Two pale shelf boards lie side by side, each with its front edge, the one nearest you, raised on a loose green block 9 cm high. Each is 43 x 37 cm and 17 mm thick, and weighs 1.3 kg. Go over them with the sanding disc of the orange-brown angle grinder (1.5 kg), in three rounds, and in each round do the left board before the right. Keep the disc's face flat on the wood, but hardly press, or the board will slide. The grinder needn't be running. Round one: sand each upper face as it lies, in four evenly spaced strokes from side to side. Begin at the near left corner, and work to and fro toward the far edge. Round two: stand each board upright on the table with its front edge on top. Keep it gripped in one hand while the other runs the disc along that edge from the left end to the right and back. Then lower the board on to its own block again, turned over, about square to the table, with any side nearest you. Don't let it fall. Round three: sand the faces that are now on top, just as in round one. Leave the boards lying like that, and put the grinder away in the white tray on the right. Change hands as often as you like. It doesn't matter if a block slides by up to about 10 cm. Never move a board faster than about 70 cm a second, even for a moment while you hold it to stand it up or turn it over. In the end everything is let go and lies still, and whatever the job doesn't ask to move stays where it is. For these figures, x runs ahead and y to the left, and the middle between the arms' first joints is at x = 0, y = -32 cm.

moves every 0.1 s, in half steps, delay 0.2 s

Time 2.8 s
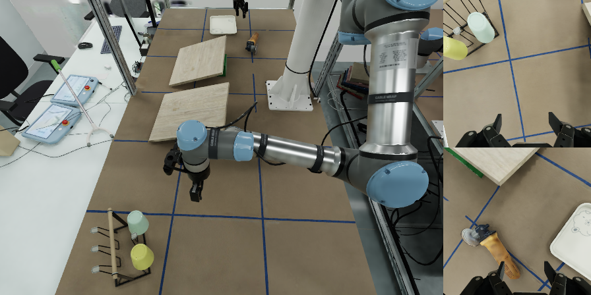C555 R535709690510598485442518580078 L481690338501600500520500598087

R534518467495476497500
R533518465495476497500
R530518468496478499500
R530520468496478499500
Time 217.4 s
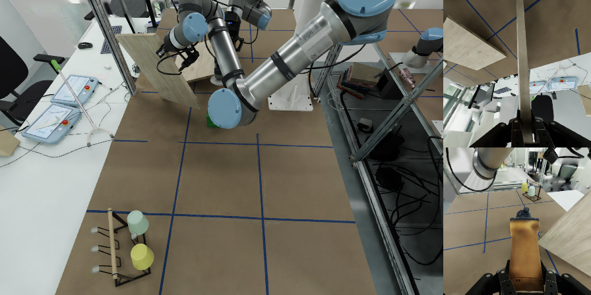C555 R505670502481570432403499526055 L434640478441560555443518420018

R519538507500492500490 L505500511501490496490
R519540507500492500490 L507500510501488498490
R521542506500492500490 L510502512501488498490
R523546506500492500490 L512502511503486497490
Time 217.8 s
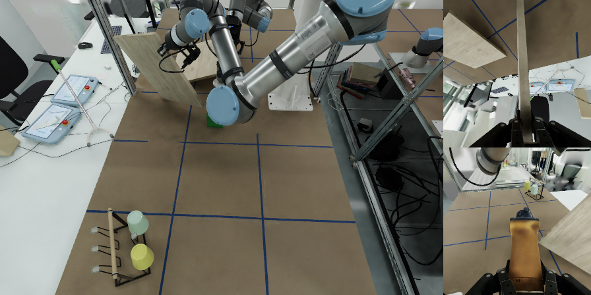C555 R507673503482570431403498524055 L434640479440560553447519418018

R523548506500492500490 L514502511503486497490
R523550508500492500490 L514502511503486497490
R523550508500492500490 L514502512503486497490
R523550508500492500490 L514502512503486497490
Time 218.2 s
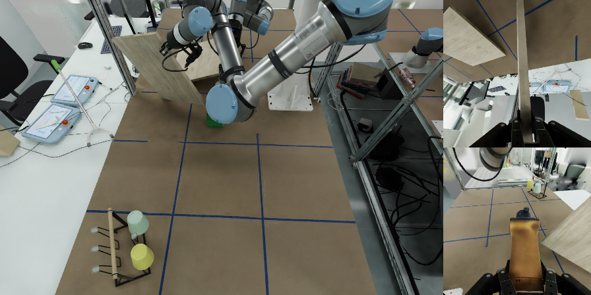C555 R509679503484570430402498521055 L435640480438560550452520415018

R519538507 L512502511501490498490
R518538505 L512502511501490498490
R518540505499496498490 L512502511501488498490
R518542505499494498490 L514502512501488498490
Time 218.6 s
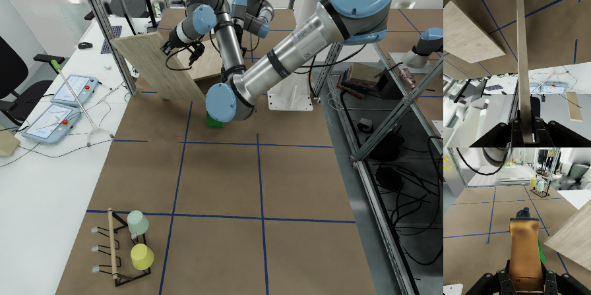C555 R510684505485570430402498518055 L436640481436561547457522413018

R521546506499494498490 L514502512501486498490
R521548506500494500490 L517502514501486498490
R521550508502494499490 L517502514501486498490
R521550508502494499490 L517502514503486497490
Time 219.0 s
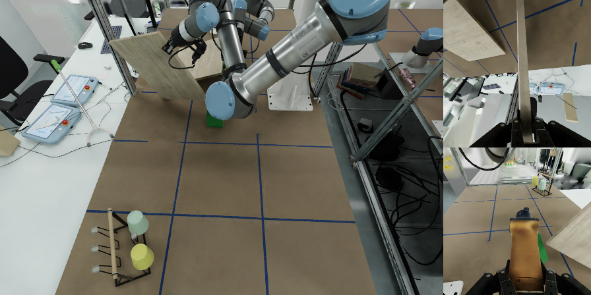C555 R512688505487570430401498517055 L437640482434561544462523411018

R521550506500494500490 L517502514503486497490
R516540506 L512502511501488498490
R516540504500494500490 L512502513501488498490
R516540504 L512502513501488498490
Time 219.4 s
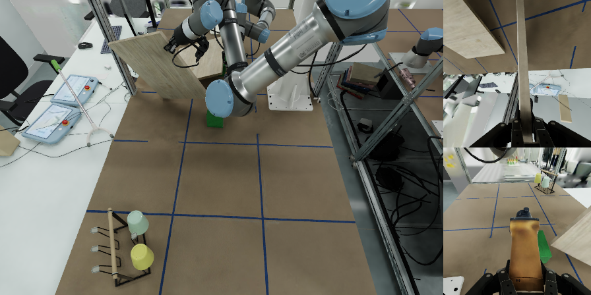C555 R514694506488570430401498514055 L439640483432561540467524409018

R516544506 L515502514501488498490
R518546505500494500490 L515502514501486498490
R519548507 L515502514502486499490
R519550507500494500490 L517502514502486499490
